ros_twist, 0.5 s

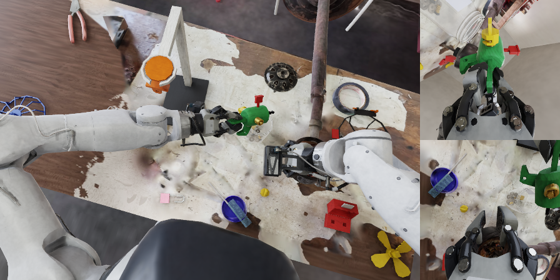R 377 -134 180, 2 56 -83, 97 19 16, 20. L 464 -12 183, 42 -88 -24, 69 13 71, 9. Camera 203 4 833, 27 7 -96, 26 -97 0

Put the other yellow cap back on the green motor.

right_twist: {linear: {x: -0.037, y: -0.016, z: -0.041}, angular: {x: -0.25, y: -0.19, z: 0.65}}
right_gripper: {position: 0.020}
left_twist: {linear: {x: 0.000, y: 0.000, z: 0.000}, angular: {x: 0.00, y: 0.00, z: 0.00}}
left_gripper: {position: 0.000}
